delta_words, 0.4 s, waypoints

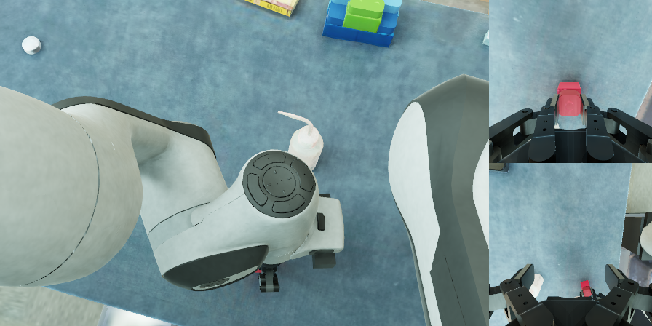R 242 563 180, 0 100 -2, -24 -2 -97, 85. L 32 802 164, 0 100 0, 2 0 -100, 24. Camera 865, 0 93 36, 100 0 0

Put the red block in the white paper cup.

L left 3 up 45 near 1 cw 2 close 24
